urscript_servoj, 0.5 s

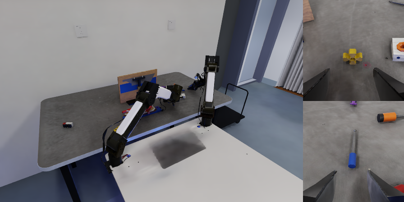R joints -44 126 85 -31 -58 -71, 413 -514 41, 68 49 -54, 58 -81 1, 34. L joints -68 147 116 -5 -37 -22, 343 -259 40, 78 -37 -51, -43 -90 0, 50. Camera -577 430 666, 75 -43 -49, -50 -87 0
servoj([-0.7753, 2.1932, 1.4759, -0.5429, -1.0208, -1.2438]) # right
rq_move(158) # right
servoj([-1.1915, 2.5653, 2.0294, -0.0786, -0.6493, -0.3867]) # left
rq_move(111) # left

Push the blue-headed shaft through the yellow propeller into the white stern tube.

servoj([-0.7739, 2.1990, 1.4791, -0.5466, -1.0138, -1.2373]) # right
rq_move(110) # left
